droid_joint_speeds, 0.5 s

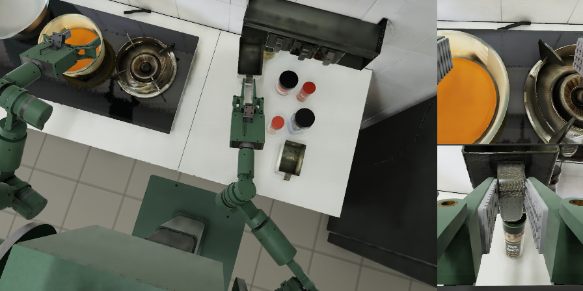R joints 106 -99 36 79 -48 -51 -118, 620 -96 222, 91 19 -36, 20 -98 0, 21. L joints -93 -86 111 -129 12 84 -20, 619 416 258, 76 -1 -65, 1 -100 3, 85. Torso joints 344. Base. Camera 275 -100 1135, 15 4 -99, 27 -96 0

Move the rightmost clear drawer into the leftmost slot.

[0.10, -0.02, 0.04, -0.12, 0.05, 0.04, 0.02, 0.89, 0.00, 0.00, 0.00, 0.00, 0.00, 0.00, 0.00, 0.00, 0.000, 0.000, 0.000, 0.000]
